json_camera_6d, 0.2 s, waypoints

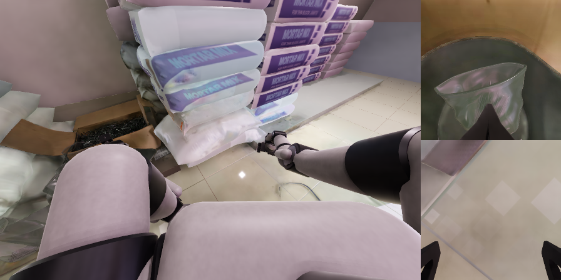R 391 90 835, 11 42 90, 95 20 -22, 89. L -494 82 645, -43 12 90, 79 -43 43, 0. Base. Camera 738, -1 -71 -71
{"right": {"position": [0.391, 0.090, 0.835], "rotation": [0.275, -0.882, 0.383, 0.955, 0.204, -0.216], "gripper": 0.089}, "left": {"position": [-0.494, 0.082, 0.645], "rotation": [-0.438, -0.894, -0.092, 0.791, -0.432, 0.434], "gripper": 0.000}, "base": [0.000, 0.000, 0.000]}

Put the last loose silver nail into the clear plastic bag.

{"right": {"position": [0.391, 0.089, 0.835], "rotation": [0.276, -0.882, 0.382, 0.955, 0.205, -0.216], "gripper": 0.089}, "left": {"position": [-0.486, 0.080, 0.651], "rotation": [-0.414, -0.909, -0.055, 0.824, -0.399, 0.402], "gripper": 0.019}, "base": [0.000, 0.000, 0.000]}
